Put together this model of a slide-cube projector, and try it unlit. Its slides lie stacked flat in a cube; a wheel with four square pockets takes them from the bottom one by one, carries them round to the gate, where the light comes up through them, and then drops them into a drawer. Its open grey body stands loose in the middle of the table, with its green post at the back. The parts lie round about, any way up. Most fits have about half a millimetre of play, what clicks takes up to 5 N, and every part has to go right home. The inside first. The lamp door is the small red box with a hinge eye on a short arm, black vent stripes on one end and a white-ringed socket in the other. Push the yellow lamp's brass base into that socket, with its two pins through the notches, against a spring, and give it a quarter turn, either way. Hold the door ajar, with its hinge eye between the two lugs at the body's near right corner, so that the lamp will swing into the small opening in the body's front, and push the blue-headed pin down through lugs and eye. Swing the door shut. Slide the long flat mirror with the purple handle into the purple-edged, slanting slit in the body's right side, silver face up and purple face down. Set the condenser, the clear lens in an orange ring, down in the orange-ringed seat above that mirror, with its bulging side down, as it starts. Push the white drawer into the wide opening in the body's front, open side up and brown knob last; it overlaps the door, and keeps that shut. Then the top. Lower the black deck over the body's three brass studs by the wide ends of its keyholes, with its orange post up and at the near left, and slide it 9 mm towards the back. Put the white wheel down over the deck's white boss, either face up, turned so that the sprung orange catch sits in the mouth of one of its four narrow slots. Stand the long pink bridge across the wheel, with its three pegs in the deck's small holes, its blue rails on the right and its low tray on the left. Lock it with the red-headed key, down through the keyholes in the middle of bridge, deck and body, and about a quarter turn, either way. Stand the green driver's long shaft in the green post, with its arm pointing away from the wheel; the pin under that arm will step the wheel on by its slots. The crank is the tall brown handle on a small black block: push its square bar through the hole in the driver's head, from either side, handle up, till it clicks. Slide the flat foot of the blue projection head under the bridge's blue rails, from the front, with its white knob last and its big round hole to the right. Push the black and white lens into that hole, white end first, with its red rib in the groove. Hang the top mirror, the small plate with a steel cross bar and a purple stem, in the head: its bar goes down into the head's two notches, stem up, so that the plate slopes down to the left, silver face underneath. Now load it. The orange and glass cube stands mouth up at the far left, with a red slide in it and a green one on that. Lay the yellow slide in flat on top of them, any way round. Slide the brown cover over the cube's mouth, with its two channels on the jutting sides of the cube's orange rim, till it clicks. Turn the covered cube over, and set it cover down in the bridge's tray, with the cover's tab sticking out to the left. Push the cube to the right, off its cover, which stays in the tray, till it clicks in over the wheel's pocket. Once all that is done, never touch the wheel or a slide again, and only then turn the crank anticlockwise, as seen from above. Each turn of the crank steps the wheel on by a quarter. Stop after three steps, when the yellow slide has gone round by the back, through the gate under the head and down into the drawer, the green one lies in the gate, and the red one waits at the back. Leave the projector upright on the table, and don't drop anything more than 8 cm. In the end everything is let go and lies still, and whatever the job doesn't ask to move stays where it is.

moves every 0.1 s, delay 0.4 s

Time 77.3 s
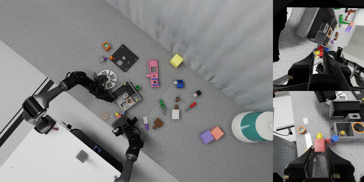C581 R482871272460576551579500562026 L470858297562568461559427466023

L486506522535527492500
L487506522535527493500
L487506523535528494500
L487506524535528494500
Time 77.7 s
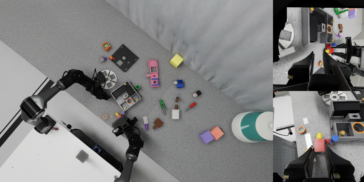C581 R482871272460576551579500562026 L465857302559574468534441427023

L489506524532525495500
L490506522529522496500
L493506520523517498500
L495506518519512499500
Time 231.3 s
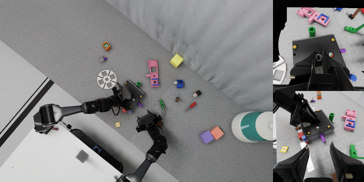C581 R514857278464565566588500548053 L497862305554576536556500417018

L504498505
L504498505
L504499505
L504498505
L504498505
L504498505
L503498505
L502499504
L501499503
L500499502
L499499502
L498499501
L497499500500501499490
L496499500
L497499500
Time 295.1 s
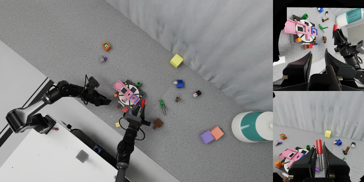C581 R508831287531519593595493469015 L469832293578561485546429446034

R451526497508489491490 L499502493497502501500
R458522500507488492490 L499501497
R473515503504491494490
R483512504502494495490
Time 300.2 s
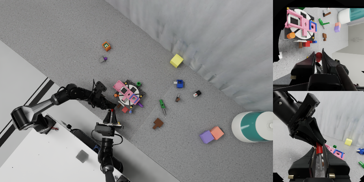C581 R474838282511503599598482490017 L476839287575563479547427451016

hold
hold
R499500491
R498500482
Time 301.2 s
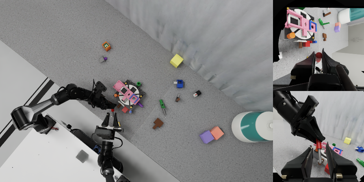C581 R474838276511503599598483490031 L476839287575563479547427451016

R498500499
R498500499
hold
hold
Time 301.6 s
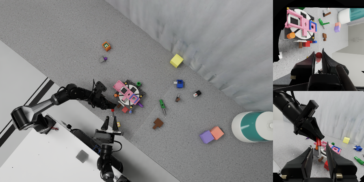C581 R474838274511502599598483489031 L476839287575563479547427451016

hold
hold
hold
R506494501498500505500 L504499500501501505490
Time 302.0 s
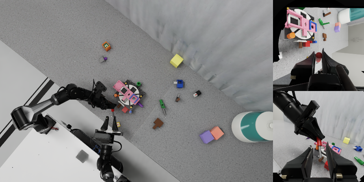C581 R473838273511502599598482490031 L476839287575563479547427451016

R513487502496500510500 L508499500502503511490
R525480501492500517500 L512501507506500520490
R533475500489500521500 L513506514510496528490
R548491497483503522500 L513507523519486527490
R559509496479506521500 L513506529527478523490
R561524497472505524500 L517502533533472513490
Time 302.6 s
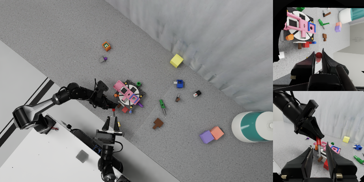C581 R478834273512506599599491489031 L479837287570569480552433448016

R558529500469502527500 L520497537536470506490
R554536493467502531500 L523493539538469499490
R552544484466503532500 L523490541539468494490
R539550481474502535500 L522485538537471489490
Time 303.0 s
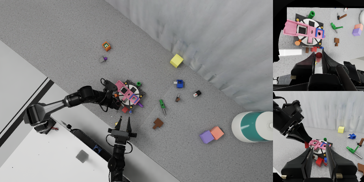C581 R499833272517527595597512479031 L484839293549587509576463446016

R527550483482501536500 L521480534536475486490
R513539491493499532500 L514483526529484487490
R503525498502498528500 L508488521523490490490
R494508503505498520500 L502487518517495494490
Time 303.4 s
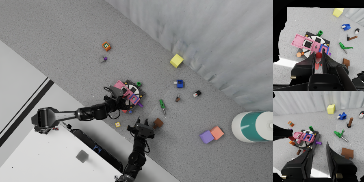C581 R520846268510562578589530465031 L491841301539576552591478464016

R487499505505497515500 L500485516514498497490
R481496504504496512500 L498485514512499500490
R480495504504496511500 L497485513512500501490
R480494504504496511500 L497485513512500501490
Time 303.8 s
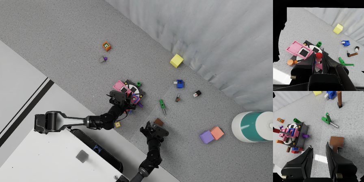C581 R528859264499568573580545460031 L496841304538562569593472474016

R480495504503497512500 L497485513512500501490
R481496503503497511500 L497485512511500501490
R484497502502497508500 L497486511510500501490
R489498501501498506500 L497487511508499500490
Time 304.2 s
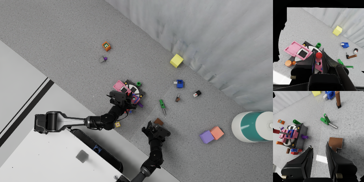C581 R529858265499567574579546460031 L496841304538561570592472474016

R493499500500498503500 L497490509506499500490
R496500500 L497492506503499500490
L498495504
L498497502
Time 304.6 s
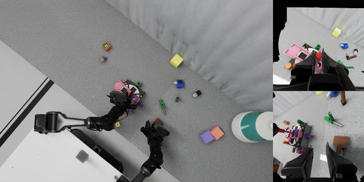C581 R525857266492565576576553463031 L496839305539556573592475471016

L499497501
L499497500
hold
hold
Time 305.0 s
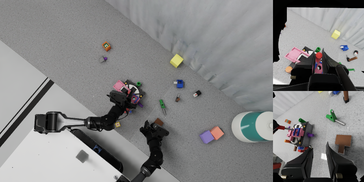C581 R524858266490565576576554463031 L496838306538554575592475470016

hold
hold
L500501500500495504490
L499501501500495505490
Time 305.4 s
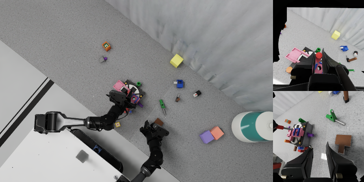C581 R524858266490565576576554463031 L496838306539554575592475471016

L499503500500496504490
L500506499499499503490
L503506498
L503506498
L503505497
L502504498
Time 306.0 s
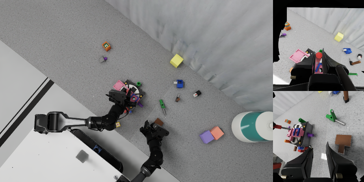C581 R524858266490565576576554463031 L494836308532555577595478476016

L502503499
hold
hold
hold
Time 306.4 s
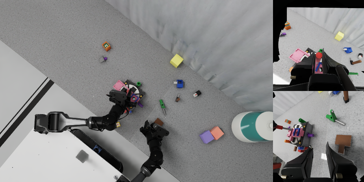C581 R524857266490565576576554463031 L495838308532556577595479476016

hold
hold
hold
L500500500
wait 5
R495501500499500495500 L496493499499502499490
R490502500497500490500 L492485497499504498490
R482496502499500479500 L488487494492509502490
R479489503501501470500 L486491493486513506490
R475481505509500464500 L487499488479520509490
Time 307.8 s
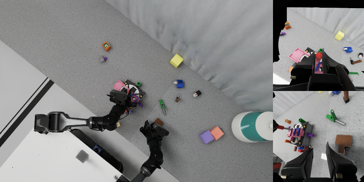C581 R523858266490565575576554463031 L495838308532556576595479476016

R475476507516500461500 L489502485476524509490
R473471510526496463500 L494501480474528504490
R472464514533493466500 L497499476473530500490
R468457517539487472500 L501498473472531493490
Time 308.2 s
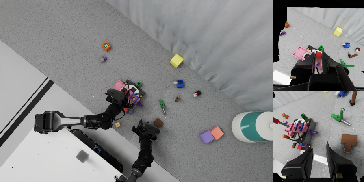C581 R513856267504566575588533467031 L490835305536568564593482467016

R461451519543482479500 L502498471472531488490
R452450521542476487500 L505498471477526482490
R446452520538473493500 L507496473480521477490
R458463524527479497500 L508492480485512476490
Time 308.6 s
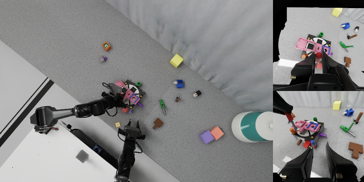C581 R502851269517545588597508478031 L486837300544585530582476447016

R469472526519485498500 L509489485488506477490
R482477519514491498500 L511488491490501482490
R488475511513494498500 L512488495492499487490
R489474505512495498500 L513489496492497490490
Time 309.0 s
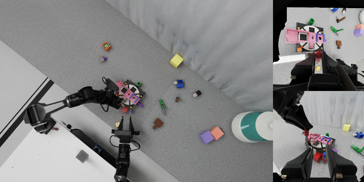C581 R490843276500515599600503500031 L484839293559581500561456435016

R490474503512495498500 L512490496492497492490
R490474503512495498500 L512491496492496492490
R491475503512495498500 L512491497492496492490
R492477502511496498500 L510492496493497493490
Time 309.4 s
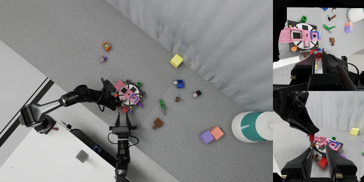C581 R488844280496513599600503503031 L484838292565576495554449433016

R494481502509497499500 L507493496494498495490
R497486501506498499500 L505496496496499497490
R498491501504499500500 L503498497
R500495500 L501499498
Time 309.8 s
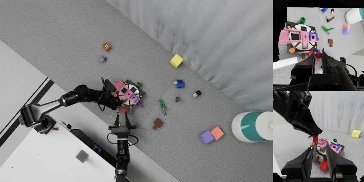C581 R486841280494508599600502506031 L486837292569572495554445436016

R501498500
hold
hold
hold
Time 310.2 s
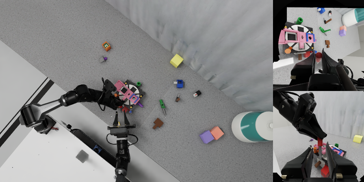C581 R485837281492503600600500508031 L487836291571570493553441439016

hold
R500501505
R500501510
R500501514
R499500515501501499500
R498499514
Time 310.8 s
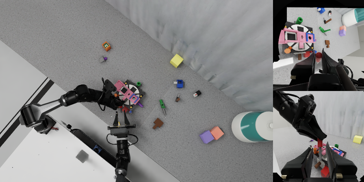C581 R485837281492503600600501508031 L487836291571570493553441439016

R498498512
R498497509
R498497507
R498497504
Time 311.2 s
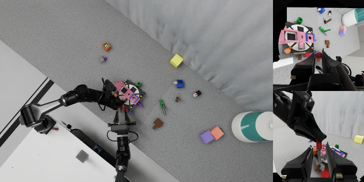C581 R486838286493503600600501507031 L487836291571570493553441439016

R498497501
R498497500
R498497500
R498497500
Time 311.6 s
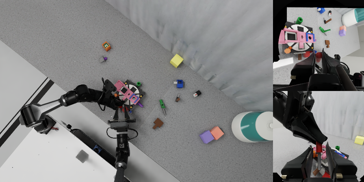C581 R486838288493503600600501507031 L487836291571570493553441439016

R499497500
R500498500
R500498499
hold
hold
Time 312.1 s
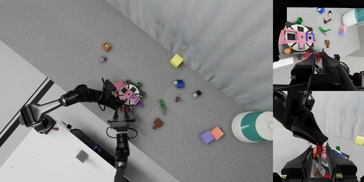C581 R485838289493503600600501507031 L487836291571570493553441439016

R500499499500500500469
R500499500500500500469
R500499500500500500483
R500499500500500500486
R500499500500500500486
R500499500500500500486
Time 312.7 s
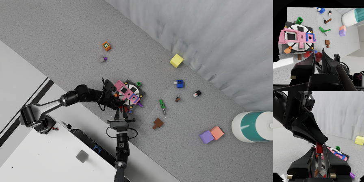C581 R485838289493503600600501507016 L487836291571570493553441439016

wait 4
L500501500500500500515
L500501500500500501515
L500501500500500500513
L500500500
hold
hold
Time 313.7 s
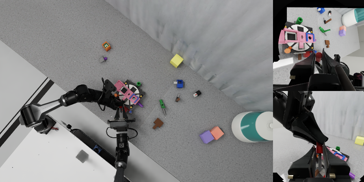C581 R485838289493503600600500507016 L487836291571570493553441439029

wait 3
L500500500500508493500
L501500499501515486500
L501499499502521480500
L502497498502523478500
L502495496502524477500
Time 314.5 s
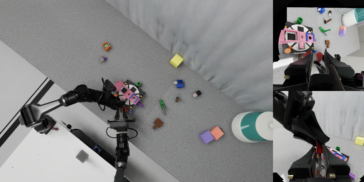C581 R485838289493503600600500507016 L487836290571570492551441438031

L502497494501525478500
L501499491499519485500
L500498490497512492500
L499499491495507497500
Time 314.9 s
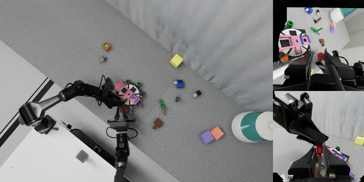C581 R485838289493503600600500507016 L487835292582553477522435427031

L498499491495505499500
L498499491495505499500
L498499491495505499500
L498499491495504499500
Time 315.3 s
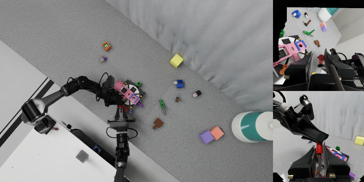C581 R485838289493503600600500507016 L488835292584544469505436423031

L499498492497503499500
L499498495
L499499497
L499499498
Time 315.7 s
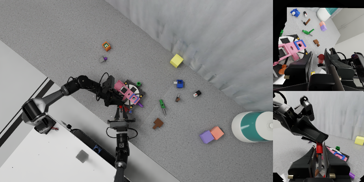C581 R485838289493503600600500507016 L488835291584542465503434425031

hold
hold
hold
L500500499500499501500
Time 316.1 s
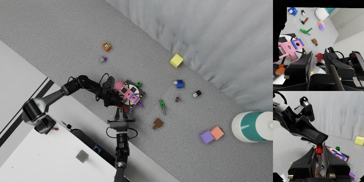C581 R485838289493503600600500507016 L488835290583541464501433426031

L500499498501498502500
L499499499
hold
hold
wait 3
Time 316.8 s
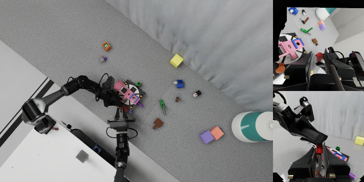C581 R485838289493503600600500507016 L487835290583542464503432426031

hold
L501500500500500500470
L501500500500500500470
L500500501500500500484
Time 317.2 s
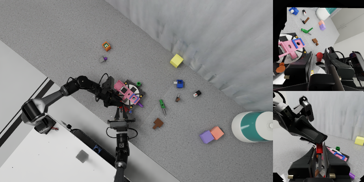C581 R485838289493503600600500507016 L487835290583543465504433426031

L500500501500500500485
L500500501500500500486
L500500501500500500486
hold
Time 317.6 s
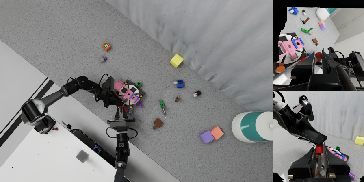C581 R485838289493503600600500507016 L488834290583543465504433426016

hold
hold
hold
R500500499500500500517
R500500499500500500517
R500500500500500500514
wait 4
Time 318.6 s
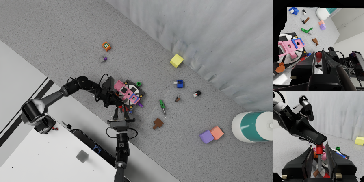C581 R485838289493503600600500507032 L487835290583543465504433426016

R501501490
R501501482
R502502474
R501503472
R501503481
R500503491
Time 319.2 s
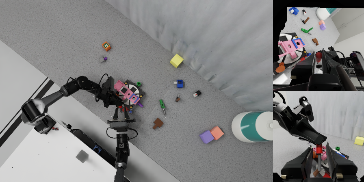C581 R486837286493502600600500507032 L487835290583543465504433426016

R499503497
R499504499
R499505499
R499505499
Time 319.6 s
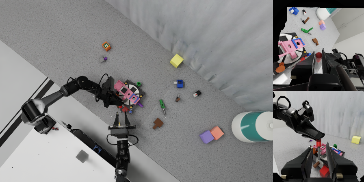C581 R486837280493502600600499507032 L487835290583543465504433426016

R500504499
R500503500
R500502500
hold
hold
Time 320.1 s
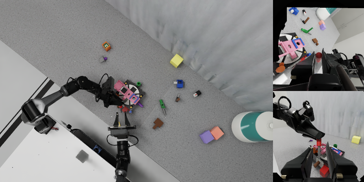C581 R486837279493502600600500507032 L488835290583543465504433426016

R506501499497503497500 L502500498501502504490
R511501497495506495500 L503499496502504509490
R519503492490511491500 L504501499505503519490
R524503488486514488500 L503505502507502527490
R530511482478514488500 L501509511513492532490
